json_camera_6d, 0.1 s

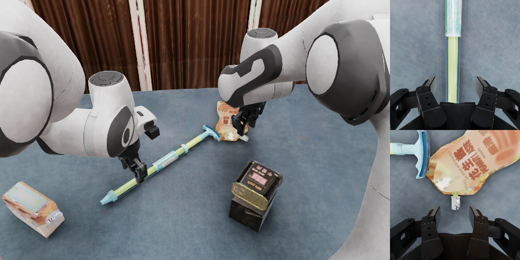R 162 -10 1021, 1 68 73, 73 -51 46, 45. L -173 116 907, 2 68 73, 66 54 -52, 60. Camera 814, 0 -68 -73
{"right": {"position": [0.162, -0.010, 1.021], "rotation": [-0.685, -0.530, 0.500, 0.728, -0.506, 0.462], "gripper": 0.045}, "left": {"position": [-0.173, 0.116, 0.907], "rotation": [0.747, -0.500, 0.439, 0.665, 0.539, -0.517], "gripper": 0.060}}

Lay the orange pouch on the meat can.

{"right": {"position": [0.161, -0.007, 1.025], "rotation": [-0.695, -0.529, 0.487, 0.719, -0.504, 0.479], "gripper": 0.045}, "left": {"position": [-0.183, 0.117, 0.910], "rotation": [0.757, -0.477, 0.447, 0.654, 0.556, -0.514], "gripper": 0.060}}
